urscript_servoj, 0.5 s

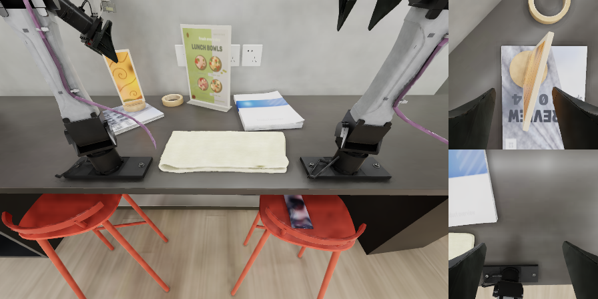R joints -11 85 111 -87 -5 -11, 274 -368 312, 49 -1 -87, 1 -100 2, 87. L joints 29 101 100 -73 40 65, 363 420 215, 50 -47 -73, -68 -74 0, 64. Camera -328 2 343, 77 1 -64, 1 -100 0
servoj([-0.1952, 1.4807, 1.9336, -1.5158, -0.0861, -0.1905]) # right
rq_move(0) # right
servoj([0.4996, 1.7598, 1.7535, -1.2712, 0.7041, 1.1337]) # left
rq_move(68) # left

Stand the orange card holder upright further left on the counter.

servoj([0.4563, 1.7156, 1.6637, -1.1915, 0.6742, 1.0684]) # left
rq_move(71) # left
